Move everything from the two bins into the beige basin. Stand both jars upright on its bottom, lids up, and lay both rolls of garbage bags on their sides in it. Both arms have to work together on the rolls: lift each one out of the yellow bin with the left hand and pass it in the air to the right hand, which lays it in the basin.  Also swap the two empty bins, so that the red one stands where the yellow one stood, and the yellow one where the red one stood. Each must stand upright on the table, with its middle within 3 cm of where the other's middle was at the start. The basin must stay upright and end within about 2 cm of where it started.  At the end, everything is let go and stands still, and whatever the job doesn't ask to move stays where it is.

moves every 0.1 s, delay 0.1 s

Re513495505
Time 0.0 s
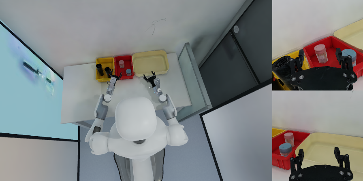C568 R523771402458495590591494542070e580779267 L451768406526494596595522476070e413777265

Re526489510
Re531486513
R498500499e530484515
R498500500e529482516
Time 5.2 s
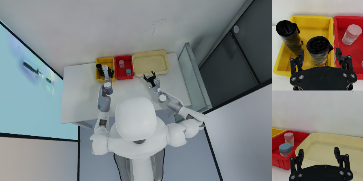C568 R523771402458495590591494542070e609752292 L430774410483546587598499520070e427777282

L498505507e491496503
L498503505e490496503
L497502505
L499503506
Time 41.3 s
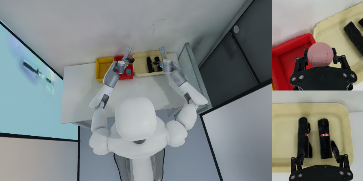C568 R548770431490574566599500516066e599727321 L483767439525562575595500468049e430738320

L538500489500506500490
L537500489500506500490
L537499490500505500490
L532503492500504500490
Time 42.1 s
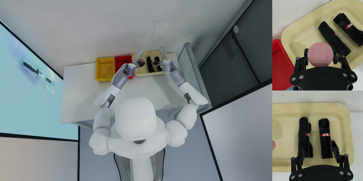C568 R547770431489574566599500516066e599727321 L506772433533562571591500458049e438738321

L503534498
Re501495501 L502523498
Re501494501 L502517499
L502516500
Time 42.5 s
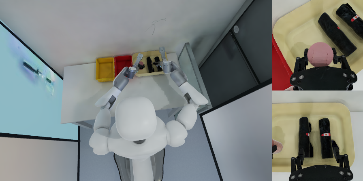C568 R547770431489574566599500516066e599726321 L506782433533562571591500458049e439741320

L502518499
L502515499
L503509499
L503507499
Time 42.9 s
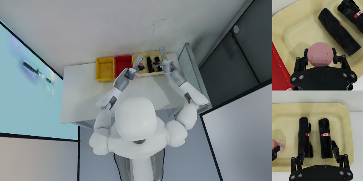C568 R547770431489574566599500516066e599726321 L506788433533562571591500458049e440742319

L502507500e499497501
L502508499e499497501
L499506501
L499505502
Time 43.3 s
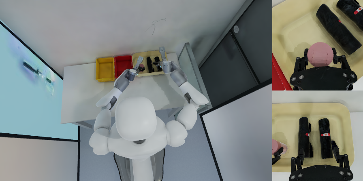C568 R547770431489574566599500516066e599726321 L507792432534562571590500457049e441742319

L500504501
L502502500501501500516
L502501500501501500516
L501501500500500500514
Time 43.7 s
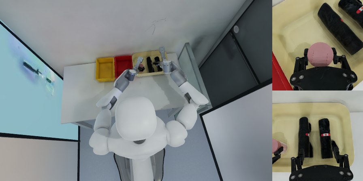C568 R547770431489574566599500516066e599726321 L507793433533562571590500457055e441742319

hold
hold
L502500499
L502500499
L502500499
L502500499
L502500499
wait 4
L498488496
L496476493
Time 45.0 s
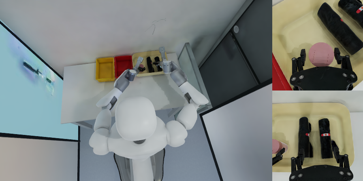C568 R547770431489574566599500516066e599726321 L507792432533562571590500457063e440742319

L487470494
L480470494500498500500
L470480498499496500500
L467490500499496500500
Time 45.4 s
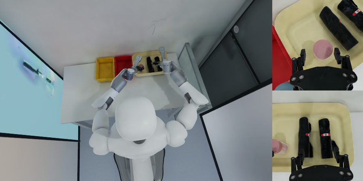C568 R547770431489574566599500516066e599726321 L502783429532563571591500459063e432742318

L461498501499495501496
L462500500499495501500
L462501500498495500495
L462501500498495500500
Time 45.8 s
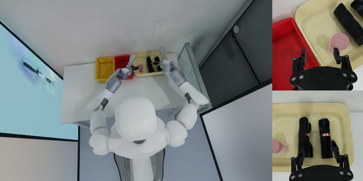C568 R547770431489574566599500516066e599726321 L488781428527564572594499465060e424743316

L461500500498494501500
L462500500498495501500
R492500499500498500500 L463500500499495500500
R484501497500496500500 L461500500499495500500
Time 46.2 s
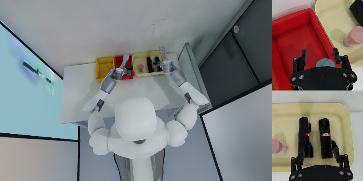C568 R547770431489574566599500516066e599726322 L474781427522566571596499471058e417744313

R474502494501494500500 L462501500498495501494
R470504493502493500500 L462500501498495501494
R467506492501492501500 L462499500498495500494
R467506492501492500500 L461499500498494500500
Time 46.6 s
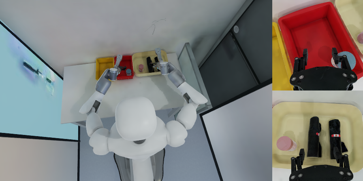C568 R537771428483573566597501525066e598726322 L459781426517568571597499478053e411743310

R467504492501492500500 L461500500498494501500
R465505492501492501500 L462500499498495501500
R467505492501492500500 L461500499498495501495
R467506491501492500500 L462499500499495501495
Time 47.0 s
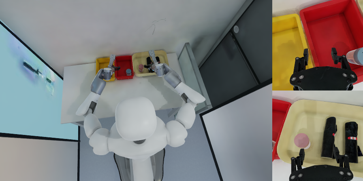C568 R524772425475572565594501535066e595727324 L445781426512571570599499485051e405742307

R466505492501492500500 L462499500499495500495
R466505492501492500500 L461500500498494500500
R467505492501492501500 L460500500498494501500
R468505492502493501500 L461498501498495501500e487488496
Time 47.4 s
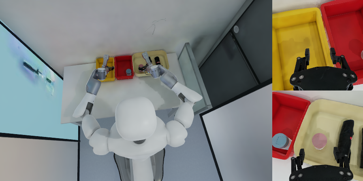C568 R510773421467570563589501546066e591729326 L431782425507573568600499492046e401741305

R467505492502493500500 L460497501498494501495e486486496
R465506491501492500500 L458497501499494501495
R467505492501492500500 L460498500499495501495
R471504494501493500500 L461498500499495501500
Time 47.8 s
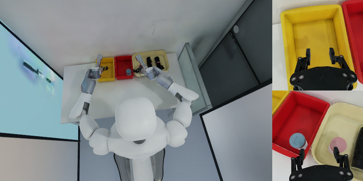C568 R497775417459569560583501555066e586730328 L416782424502575567600499499041e397737303

R481502497501496500500 L475498501499496501500
R485501498501497500500 L479499500499497501500
R485502498501496500500 L480498500499497501500
R484502497501496500500 L478498500500497501500
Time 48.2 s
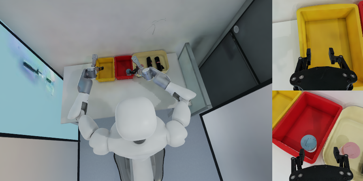C568 R488776415455568558579501561066e583730330 L407782424499576565600499503040e395735302

R488502498501497500500 L481498500500498501500
R492501499 L486499500e495491499
R495501500 L489498501500498500500e496490500
R495500500500499500500 L488498501
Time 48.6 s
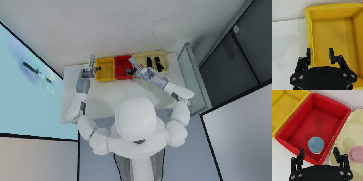C568 R484777414452567557577501564066e580730331 L402782423497576565600499505040e394734302

R494501500 L487498500500498501500
R494501500501498500500 L487498500
R493501499 L488498500
R495501500 L489498500500498501500
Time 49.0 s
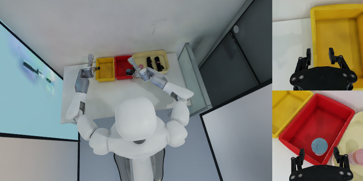C568 R481777413451567556575501566066e579730331 L399782423496576564600499507040e393732302

R498500501 L492498500
R501501501 L496498501
L498498501
L498498501
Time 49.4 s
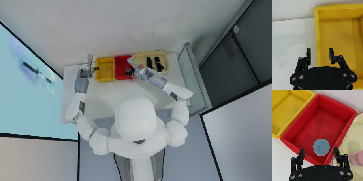C568 R480777413450567556575501566066e579730331 L397782423494577564600500508040e393732302

L499498501
L499498501
L499498501
L499498501
L499498501
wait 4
R498505504500497500500
R496510507500495500500
